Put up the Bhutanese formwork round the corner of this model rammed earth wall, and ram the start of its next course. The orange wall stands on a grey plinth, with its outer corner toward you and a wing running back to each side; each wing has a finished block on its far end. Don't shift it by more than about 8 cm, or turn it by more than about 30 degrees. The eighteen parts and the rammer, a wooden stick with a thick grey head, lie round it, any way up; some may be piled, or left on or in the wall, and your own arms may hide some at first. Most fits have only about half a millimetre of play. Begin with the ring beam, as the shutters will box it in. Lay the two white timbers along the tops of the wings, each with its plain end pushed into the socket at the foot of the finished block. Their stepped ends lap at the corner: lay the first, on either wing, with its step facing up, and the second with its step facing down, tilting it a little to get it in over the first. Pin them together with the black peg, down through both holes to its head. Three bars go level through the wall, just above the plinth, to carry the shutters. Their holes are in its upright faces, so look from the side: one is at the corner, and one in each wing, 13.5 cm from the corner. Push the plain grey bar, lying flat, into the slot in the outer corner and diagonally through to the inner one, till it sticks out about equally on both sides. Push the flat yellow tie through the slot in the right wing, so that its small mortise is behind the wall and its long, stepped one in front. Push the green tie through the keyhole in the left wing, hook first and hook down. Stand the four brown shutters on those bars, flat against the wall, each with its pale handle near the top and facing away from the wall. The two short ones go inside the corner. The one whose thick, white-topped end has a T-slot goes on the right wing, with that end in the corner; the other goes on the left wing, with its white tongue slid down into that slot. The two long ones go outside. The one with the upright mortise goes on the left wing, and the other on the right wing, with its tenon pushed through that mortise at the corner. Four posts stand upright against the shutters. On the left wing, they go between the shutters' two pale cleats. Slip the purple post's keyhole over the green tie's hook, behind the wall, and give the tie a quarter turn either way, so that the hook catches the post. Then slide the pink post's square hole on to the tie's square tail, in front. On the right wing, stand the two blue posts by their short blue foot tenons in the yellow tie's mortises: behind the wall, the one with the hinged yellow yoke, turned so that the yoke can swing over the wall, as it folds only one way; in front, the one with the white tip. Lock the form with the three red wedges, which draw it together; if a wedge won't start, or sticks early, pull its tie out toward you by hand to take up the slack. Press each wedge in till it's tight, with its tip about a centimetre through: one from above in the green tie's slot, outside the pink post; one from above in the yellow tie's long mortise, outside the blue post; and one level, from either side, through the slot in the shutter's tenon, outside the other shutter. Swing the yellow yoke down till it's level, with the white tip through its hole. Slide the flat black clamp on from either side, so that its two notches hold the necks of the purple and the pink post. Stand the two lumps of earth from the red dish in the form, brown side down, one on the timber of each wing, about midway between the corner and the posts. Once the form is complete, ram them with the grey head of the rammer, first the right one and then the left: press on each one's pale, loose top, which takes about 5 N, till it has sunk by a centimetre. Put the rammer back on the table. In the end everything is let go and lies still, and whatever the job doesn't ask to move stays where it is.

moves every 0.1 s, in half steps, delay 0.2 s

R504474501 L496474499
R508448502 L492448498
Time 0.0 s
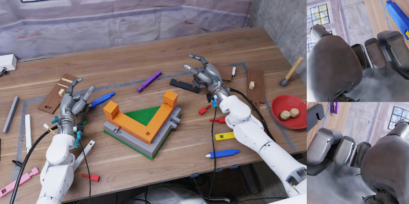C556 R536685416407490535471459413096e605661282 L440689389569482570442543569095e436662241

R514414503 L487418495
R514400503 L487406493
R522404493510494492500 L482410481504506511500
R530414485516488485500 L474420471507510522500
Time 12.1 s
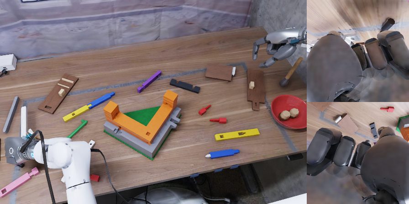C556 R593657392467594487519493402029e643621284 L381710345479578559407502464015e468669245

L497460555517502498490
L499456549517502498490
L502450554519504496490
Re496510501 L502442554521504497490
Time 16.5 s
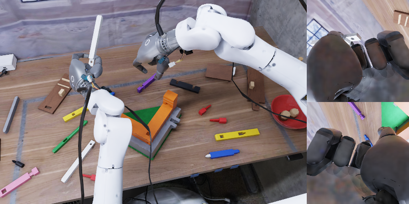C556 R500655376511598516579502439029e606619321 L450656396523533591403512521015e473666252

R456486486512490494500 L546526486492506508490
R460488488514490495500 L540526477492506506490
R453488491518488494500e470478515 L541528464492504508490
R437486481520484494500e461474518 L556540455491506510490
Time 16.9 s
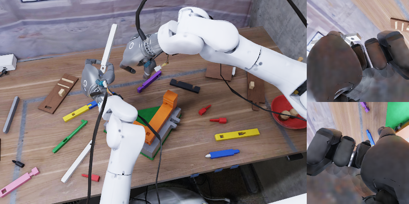C556 R491653374513595527583504445029e599616325 L460661393525540588403507524015e474667249

R461488491514490495500 L538528470494504507490
R467494492511492496500 L526528461493504504490
R464498496514492495500 L521528447494504507490
R457502492515490495500 L527538437492504506490
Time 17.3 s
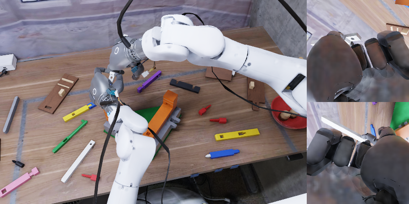C556 R482651372514592537588506452029e594613327 L467666386525545586404503526015e474669243

R467510499513492497500 L519538437493502504490
R483518504509494498500e491494504 L509528445
R492522508505498497500e495492503 L503522453497502503490
R495516511505500497500 L502518464
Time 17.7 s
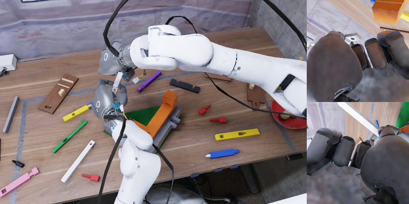C556 R475653371513588546591509459029e589613328 L470671375524549584404500528015e474671234

R496506507 L501514471
R495498503 L500510475
R497496503 L499510479
R497496503 L498508481
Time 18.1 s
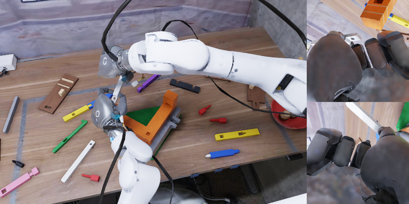C556 R474656372514587548591508459029e589612328 L470674369525550583404499529015e472671227

R498496501 L498508483e509500478
R498496501 L495506485e511500478
L500510484
L501508488
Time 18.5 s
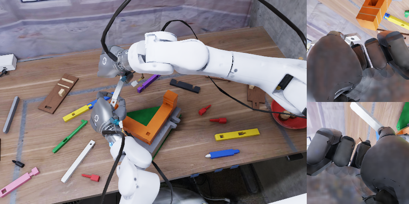C556 R474655372514587548591508459029e589612328 L470674365524549583404499529015e473671223

L499504494
hold
hold
hold
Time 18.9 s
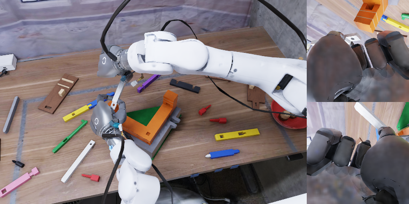C556 R474655372514586548591508459029e589613328 L470675364525550583404499529015e474671221

hold
R504518511
R506538520
R510550519496500499500
R511546515
R507530512
R506524510
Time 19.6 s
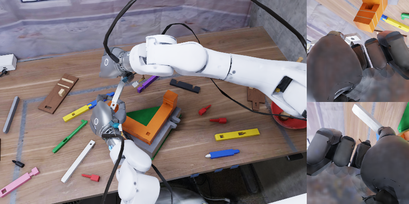C556 R474661375513587548591509459029e589614327 L470675364525550583404499529015e473671221

R506522508
R507520506
R505518505
R503518505
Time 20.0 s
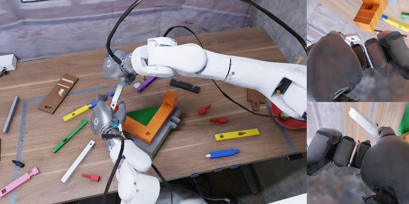C556 R475665377513587548591509459029e590615327 L470675364525550583404499529015e473671221

R505520505
R503516503
R502512500500498500488
R500510498500498500488
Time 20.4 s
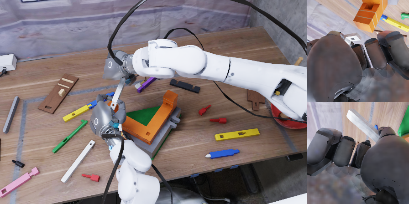C556 R476667378513587548591509459029e590616327 L470675364525550583404499529015e473671221

R505510497499500498478
R505508497498500500483
R505506497500500500487
R505504497500500500487
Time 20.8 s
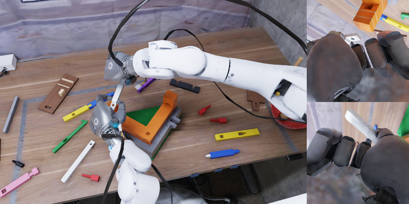C556 R476668379513587548591509460016e590616327 L470675364524550583404499529015e473671221

R502504499500500498487
R502504499
R502504499
R502504499
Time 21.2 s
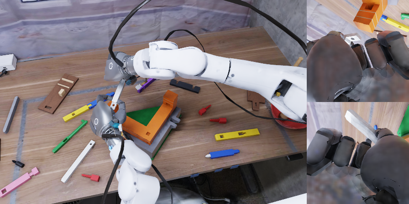C556 R476668379513587548591509460016e590616326 L470675363525550583404499529015e473671221

R502504499
R502504499
hold
hold
hold
L500498502500500500514
L500498502500500500505
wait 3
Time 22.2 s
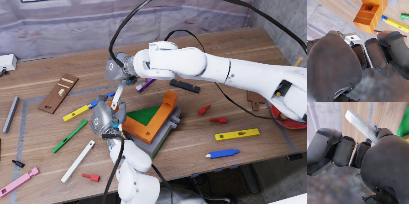C556 R476669379514587548591508459016e590616326 L470676363525550583404500529018e473671221

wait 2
L500500498500500500515
L499502494500500500515
L498496483500500500507
R497494503 L497494470
R497494503 L495490460
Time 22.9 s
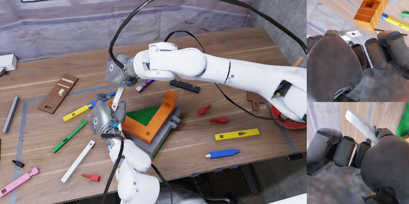C556 R476670378514587548591507460016e590617326 L469674363524549584404499528029e473671220

R497494503 L496488454
R498494501 L498488456
L499492461e504496464
L504502476e510496476
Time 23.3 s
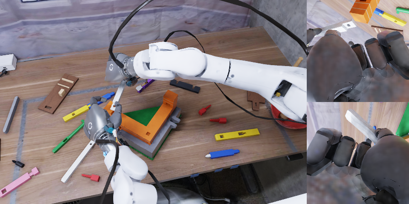C556 R476669378514587548591508460016e590617326 L467670357523549584404498528029e471671215

L507512489
L507510496
L507508497
L505508497
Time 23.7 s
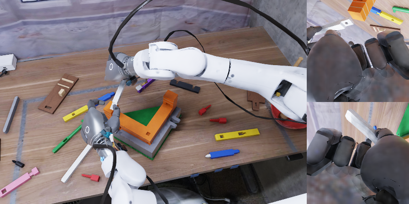C556 R476669378514587548591508460016e590617326 L466668353524549584404498528029e472670212

L505508497
L505508497
L503506497
L502504499
hold
